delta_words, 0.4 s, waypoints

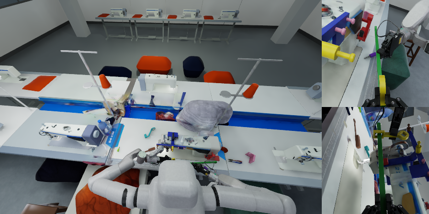R 256 1071 270, -83 10 54, 4 -97 24, 10. L 89 1028 282, 96 29 -3, 7 -31 -95, 8. Camera 1210, 0 77 64, 100 1 0

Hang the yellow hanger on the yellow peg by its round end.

R right 11 down 3 near 1 tipaway 0 close 10 L left 12 up 2 tipaway 0 close 8
